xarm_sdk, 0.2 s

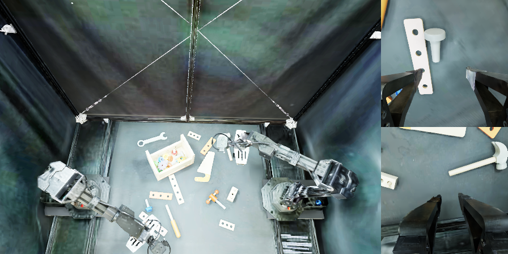R 179 -224 166, 9 11 -99, 99 -8 8, 22. L -159 176 65, 0 -2 -100, -78 63 -1, 57. Camera -225 26 1227, 45 -3 -89, 1 -100 4
right.set_servo_cartesian([178.9, -223.7, 166.4, 175.3, -6.5, 86.1])
right.set_gripper_position(318)
left.set_servo_cartesian([-159.4, 175.6, 65.4, -179.3, -0.8, -128.9])
left.set_gripper_position(822)

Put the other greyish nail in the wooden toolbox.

right.set_servo_cartesian([179.1, -223.4, 166.6, 175.3, -6.6, 86.0])
right.set_gripper_position(320)
left.set_servo_cartesian([-156.6, 171.0, 58.1, -179.9, 0.4, -129.1])
left.set_gripper_position(820)
